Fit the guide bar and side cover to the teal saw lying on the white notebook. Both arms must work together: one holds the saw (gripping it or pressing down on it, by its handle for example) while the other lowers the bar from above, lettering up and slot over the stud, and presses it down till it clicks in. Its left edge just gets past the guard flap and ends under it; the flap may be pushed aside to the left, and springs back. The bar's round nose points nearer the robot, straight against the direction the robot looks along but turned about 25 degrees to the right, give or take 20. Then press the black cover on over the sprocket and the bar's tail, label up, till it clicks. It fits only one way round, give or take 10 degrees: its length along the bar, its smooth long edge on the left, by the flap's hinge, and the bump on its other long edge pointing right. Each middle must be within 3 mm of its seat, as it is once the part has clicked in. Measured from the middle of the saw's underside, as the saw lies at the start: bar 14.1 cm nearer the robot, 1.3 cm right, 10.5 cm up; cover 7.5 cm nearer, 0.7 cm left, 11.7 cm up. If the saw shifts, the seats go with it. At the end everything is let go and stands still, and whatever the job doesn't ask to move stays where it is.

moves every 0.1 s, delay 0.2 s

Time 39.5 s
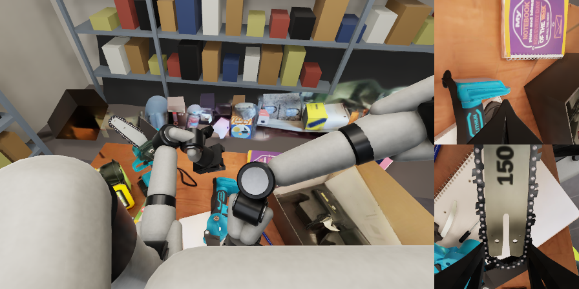C546 R512644293502600495451497413039e577542304 L506644361558579521581443490000e470605277

R492499518499513500490 L501520500490495498500
R492499518500513499490 L501514501493496498500
R492499517499513499490 L502508503497498498500
R491498517499513499490 L501506503499498499500
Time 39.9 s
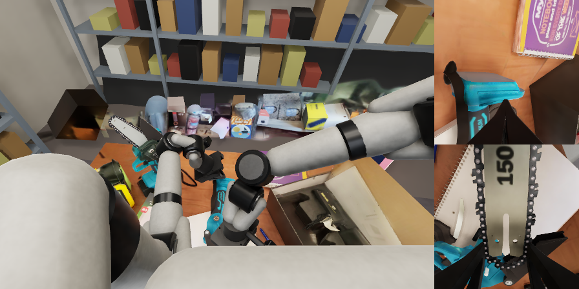C546 R510645298502600494437496423039e577543305 L506652359559580515580440503000e474604280

R492499518499513499490 L499506502498499500500e508497503
R491498517499513499490 L499506500e509498503
R492498517499513499490 L504503500499499498500
R492498517499512499490 L504502500
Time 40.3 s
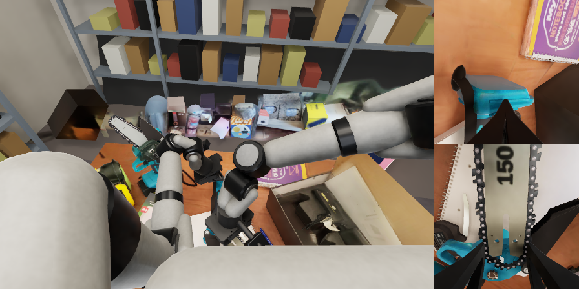C546 R507646305502600491423496436039e575545305 L505657360558580513580441507000e475603281

R492499517500513499490 L501503500
R491498517500513499490 L501503500
R491498515499512500490 L502503500
R494497511499507500490 L500503499
